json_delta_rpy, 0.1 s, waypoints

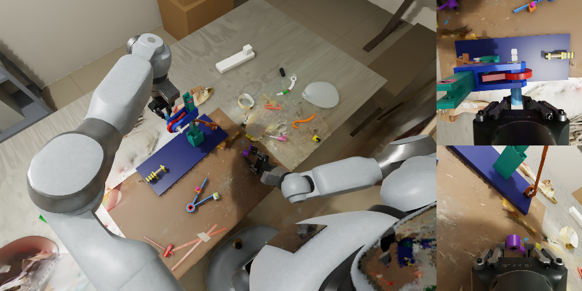R 403 -203 31, 83 0 -56, 41 -67 61, 35. L 625 34 255, 9 1 -100, -15 99 0, 20. Camera 138 129 960, 36 -24 -90, -55 -83 0

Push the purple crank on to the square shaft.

{"right": {"position": {"x": 7.2, "y": -1.4, "z": -5.2}, "rotation": {"roll": 0.1, "pitch": 0.1, "yaw": 0.4}, "grip": 0.34}, "left": {"position": {"x": -0.2, "y": -0.3, "z": 0.0}, "rotation": {"roll": 0.1, "pitch": -0.3, "yaw": -0.2}, "grip": 0.00}}
